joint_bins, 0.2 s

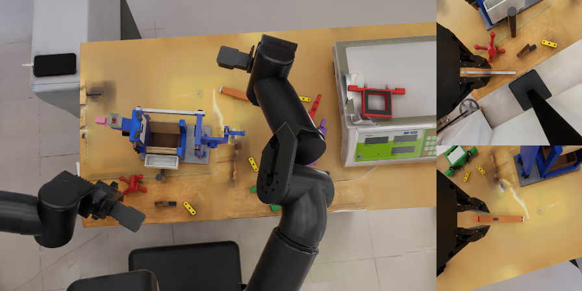R joints 58 -155 -27 -64 -67 29 58, 576 -328 57, 0 -1 -100, 93 -36 0, 36. L joints -116 37 -115 -143 44 62 -43, 290 101 30, 0 1 -100, -85 53 1, 20. Camera 206 -187 1113, 21 -1 -98, -6 -100 0

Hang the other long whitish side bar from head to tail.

128 128 128 128 128 128 128 87 130 128 126 129 126 128 130 52
